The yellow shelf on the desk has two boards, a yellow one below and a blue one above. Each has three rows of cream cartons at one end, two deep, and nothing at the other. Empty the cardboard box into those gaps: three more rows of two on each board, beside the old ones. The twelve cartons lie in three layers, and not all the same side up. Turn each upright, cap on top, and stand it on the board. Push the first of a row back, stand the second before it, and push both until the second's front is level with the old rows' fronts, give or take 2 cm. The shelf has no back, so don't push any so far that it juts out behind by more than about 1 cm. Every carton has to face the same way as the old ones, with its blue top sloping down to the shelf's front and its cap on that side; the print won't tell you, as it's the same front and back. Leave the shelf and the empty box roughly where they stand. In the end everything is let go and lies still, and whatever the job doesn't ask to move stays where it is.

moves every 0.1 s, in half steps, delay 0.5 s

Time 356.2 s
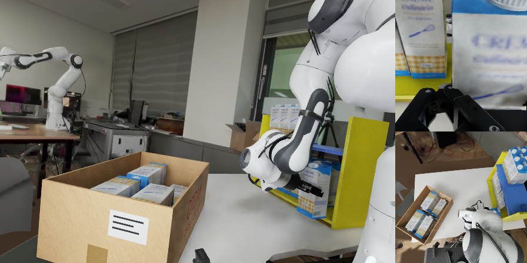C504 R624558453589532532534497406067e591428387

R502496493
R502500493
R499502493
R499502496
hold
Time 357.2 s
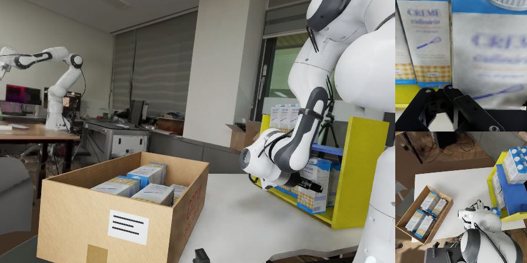C504 R624554454590528534536498407067e590427386

R560514530498500504490
R579520540498500507490
R583524541497502508490
R579526540495502507490
R565530536494502505490
R553536534494500505490
R534538527493500504490
R521548521493500504490
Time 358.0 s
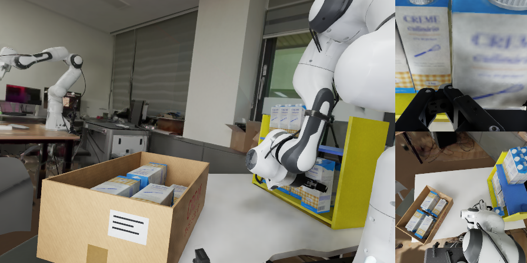C504 R631554457589528536537500407067e592427386

R513556518493500504490
R509554516493500504490e505540524
R507556515494500502490e504540526
R507552515
R505550515
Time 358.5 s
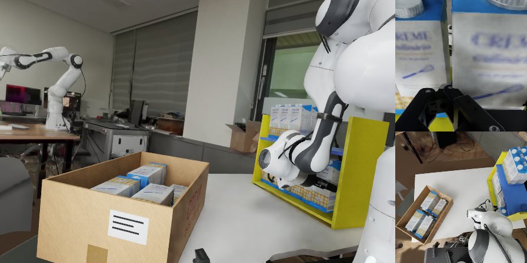C504 R642554461589529535536501407067e597428386

R502546514
R502544511
R502542509
R500542503497500503520
R497544500498500504520
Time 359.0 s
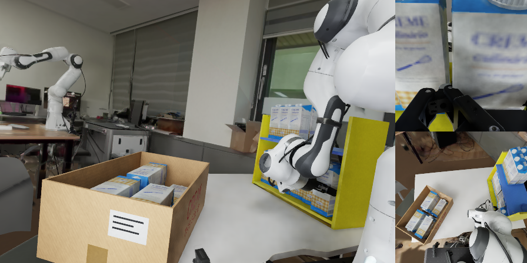C504 R643559462589529535536499407067e597431388

R497544500498500504520
R496546495498502504514
R493552492497502505505
R494556490495502507500
R495560488494502508500
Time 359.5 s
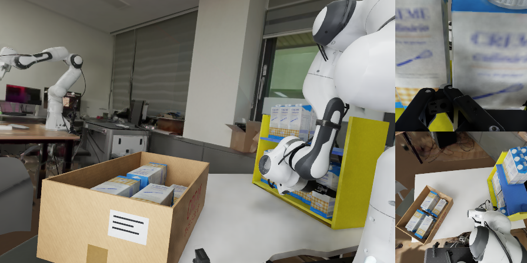C504 R643560462589529535537499407070e597432389

R497560487494502508500
R497560487495502510500
R495554491497502508500
R497540497497502505500
R502524499
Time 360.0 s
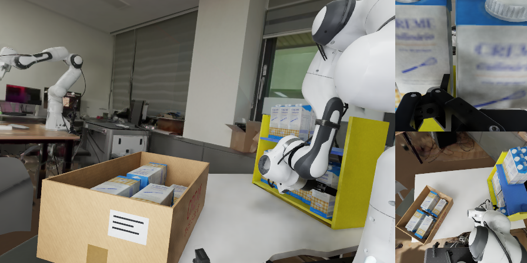C504 R643558463589527536537499407087e597432389

R503510500
hold
R500494500
R499492498
R499492498
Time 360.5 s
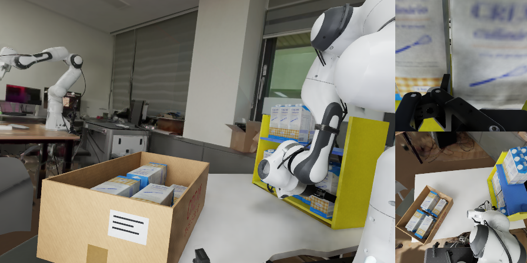C504 R643565462589530535537498407087e597435391

R497494497
R497494497
R499492498
R497492500
R497492500
R497494500
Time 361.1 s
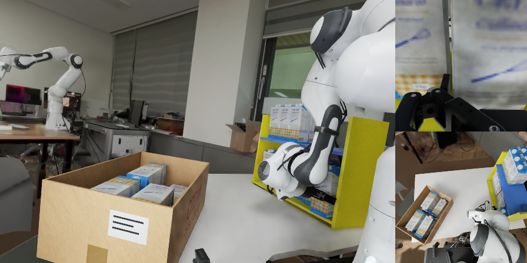C504 R643566462589530534536499407087e598437391

R496496498
R497498497
R499500496
R499500496
R499498496
hold
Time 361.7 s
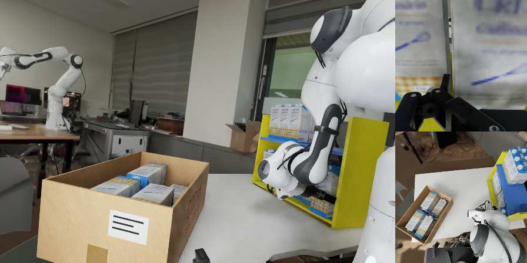C504 R643565462589530534536499407087e597436391

hold
hold
hold
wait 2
R482508497
R462514493
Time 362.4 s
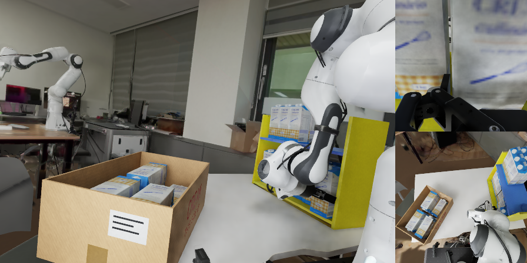C504 R643565462589531534536498407087e597436391

R437520483
R421520473
R434516475
R450512479493502492500
R467508486485502492500
R481504490475502490500
R485502495471502488500
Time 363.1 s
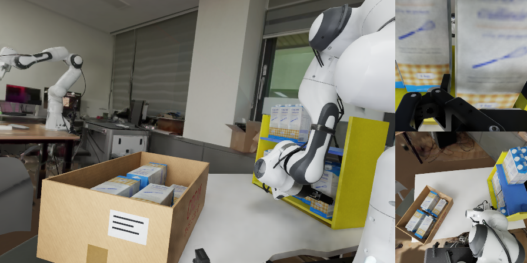C504 R637567460588533534537498407087e596436391

R493506501474502488500
R495512507477502488500
R504526510485502492460e486536520
R510540512492502494460e490546525
R524542519496502493460
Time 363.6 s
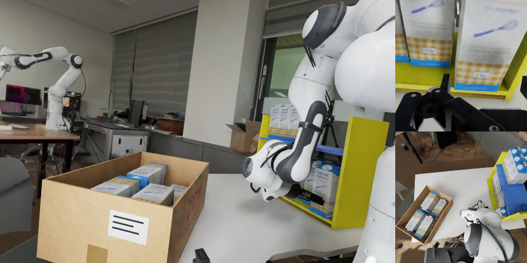C504 R627568456589534531537488408087e591436392

R535542525498502494460
R545534530500502494469
R549526535502500496479
R551524538502498499489
R551522538
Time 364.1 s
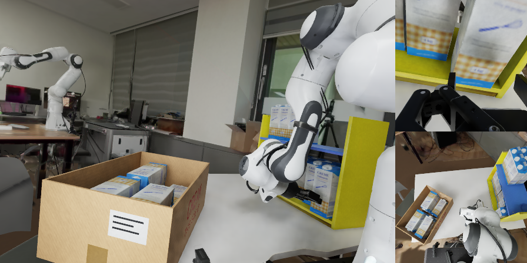C504 R626569455590535527537476410070e590437392

R560522538
R572522541
R581522541
R582522540
R575522535
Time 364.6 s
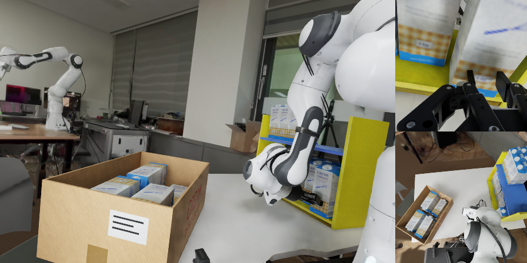C504 R632571458591534525535475410033e591440394

R557522530e516532513
R549522526e510532512
R544522526
R544522526
R544520526
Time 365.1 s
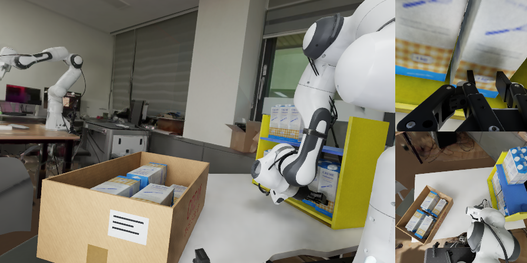C504 R641571462590534526535475410033e594440394

R545520527
R545520527
R544520526
R538520523
R534522521
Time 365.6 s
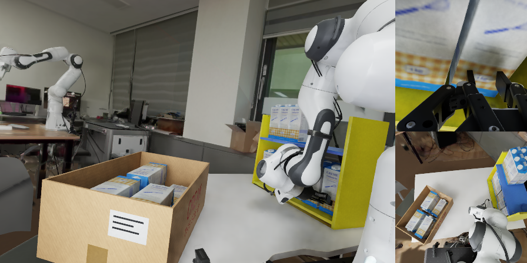C504 R645571463590535525535475410033e596441394

R530522519
R530522519
R530522519
R528522518
R526520515
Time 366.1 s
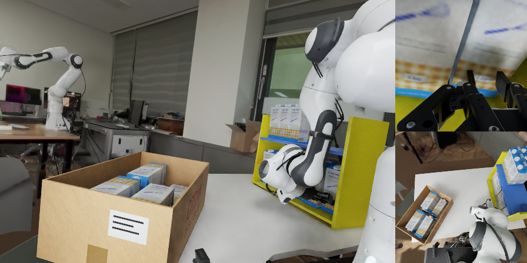C504 R648571465590535525535475410033e596442394

R519516510
R510510505
R503504503
hold
R494494500
R494494500
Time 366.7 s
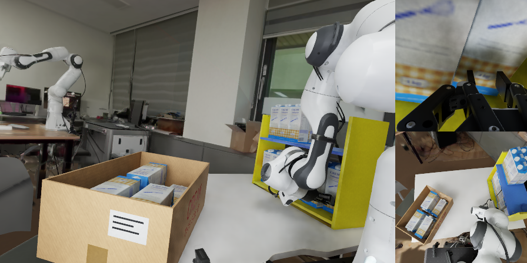C504 R651573466590534527536475410033e597444395

R494494500
R494494500
R494494500
R494494500
R494494500
R494494500
R494494500
R494494500
R496494498
R495494497
R496496495
R498498494
R498498494
R498498494
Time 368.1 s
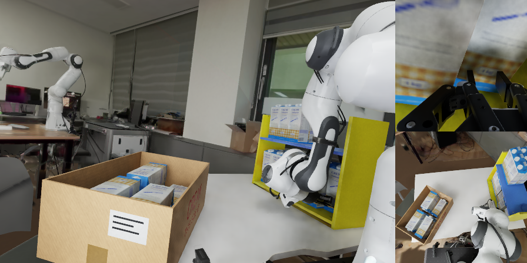C504 R652574467590534527536475410033e598446395

R498500494
R498500494
R498502494
R499502496
hold
hold
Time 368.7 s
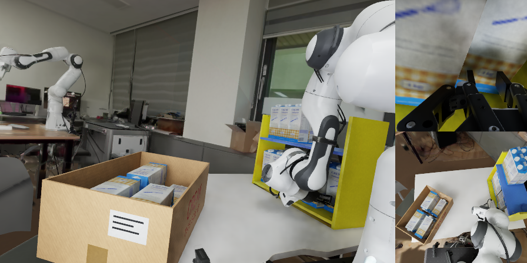C504 R652574468590534527536475410033e598445395

hold
R483496493
R467490486
R441484477
R423476469
R434476473
R431474470
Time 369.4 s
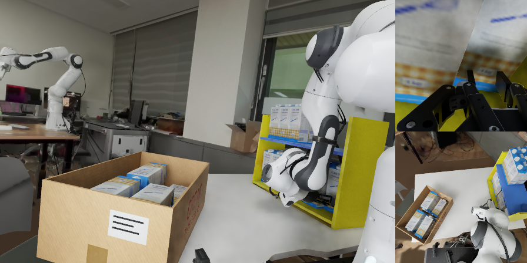C504 R652574467590534527536475410033e598445395

R432472467504504499500
R426470463504504499500
R419466467503510503500
R416460470502516506500e460464484
R415458473501520510500e462462483
